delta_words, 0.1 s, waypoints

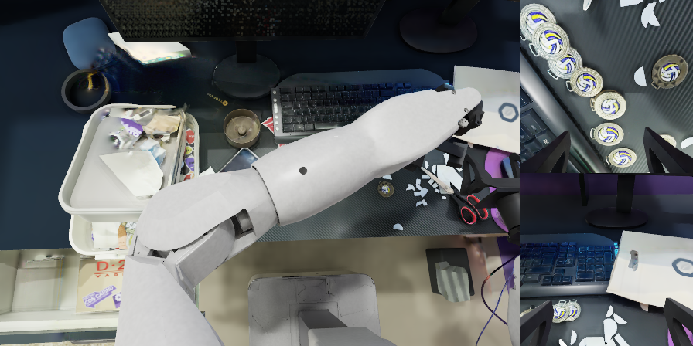R 473 579 170, -3 33 94, 100 0 3, 89. L 309 644 208, 2 100 1, -39 1 -92, 59. Camera 714, 3 97 23, 100 -3 0

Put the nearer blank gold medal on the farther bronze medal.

R down 2 near 1 L left 2 down 3 near 2 tipleft 1 open 1
